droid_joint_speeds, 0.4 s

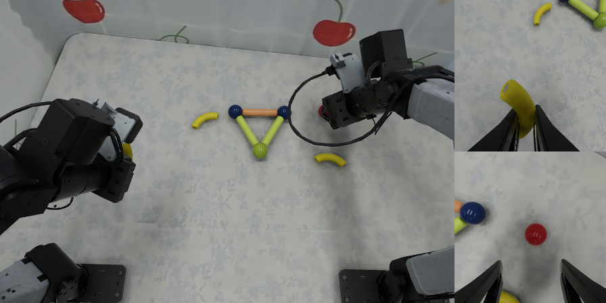R joints 11 93 59 -31 -4 -12, 363 -226 84, 40 16 -90, 40 -92 1, 60. L joints -38 53 50 -58 -7 -12, 189 190 172, 45 -19 -88, -40 -92 -1, 17. Camera -11 2 696, 40 2 -92, 2 -100 -1

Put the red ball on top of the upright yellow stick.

[0.02, 0.01, -0.01, 0.05, 0.04, 0.11, 0.39, 0.00, 0.00, 0.00, 0.00, 0.00, 0.00, 1.00]
